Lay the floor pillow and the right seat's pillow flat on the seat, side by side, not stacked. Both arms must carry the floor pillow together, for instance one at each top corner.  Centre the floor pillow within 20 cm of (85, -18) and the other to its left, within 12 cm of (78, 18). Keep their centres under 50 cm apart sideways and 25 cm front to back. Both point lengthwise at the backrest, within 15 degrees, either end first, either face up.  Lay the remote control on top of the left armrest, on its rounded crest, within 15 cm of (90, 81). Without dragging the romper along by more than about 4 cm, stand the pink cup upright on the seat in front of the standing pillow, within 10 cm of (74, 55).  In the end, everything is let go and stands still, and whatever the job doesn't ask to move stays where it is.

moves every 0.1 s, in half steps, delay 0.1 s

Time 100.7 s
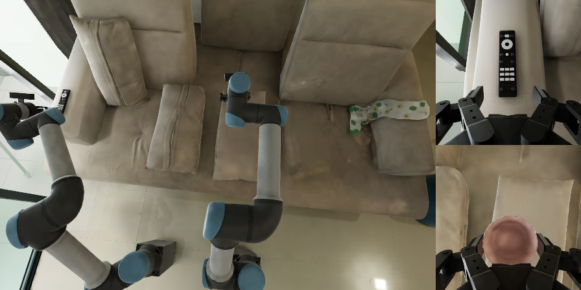C571 R517753394499596529600500504068 L290767390505586551600500490068

R264426446502488500490
R324444451502490500490
R393464466502494500490
R451484485
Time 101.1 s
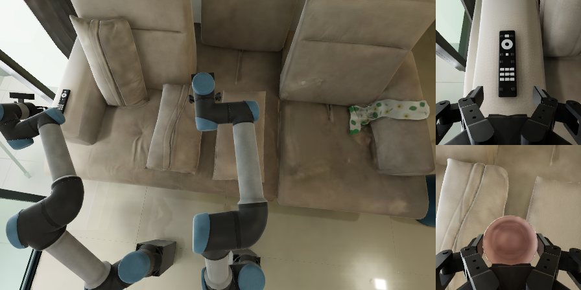C571 R482742385497595530599500511068 L290767390505586551600500490068

R486494496
R496498500
R496500500
R496500500
R496500500
hold
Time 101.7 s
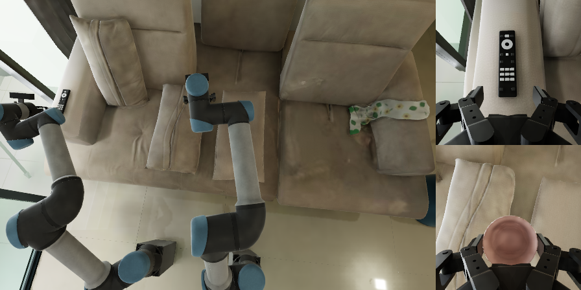C571 R480741384497595531599500511068 L290767390505586551600500490068

hold
R475512507500498500490
R407546526500492500490
R308598541500484500490
R214652537500476500490
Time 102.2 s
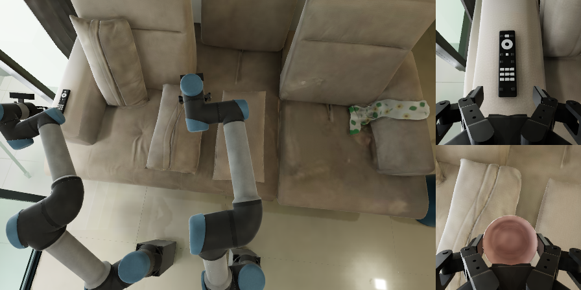C571 R470745387496595531599500514068 L290767390505586551600500490068

R291614519500482500490
R257640493498480500490
R213676458498476500490
R245656460500480500490
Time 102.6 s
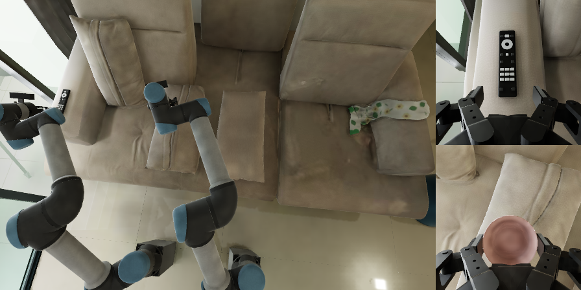C571 R426769389492595530596500527068 L290767390505586551600500490068

R262658428500480500490
R269664402500480498490
R300644414500482500490
R356612420500488500490
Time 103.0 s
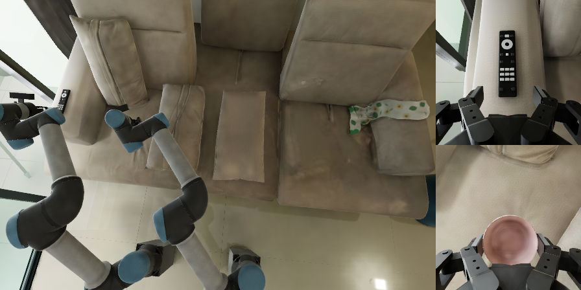C571 R379799375488595528592500540068 L290767390505586551600500490068

R410576442500492500490
R425562451500494500490
R483522486
R498508500
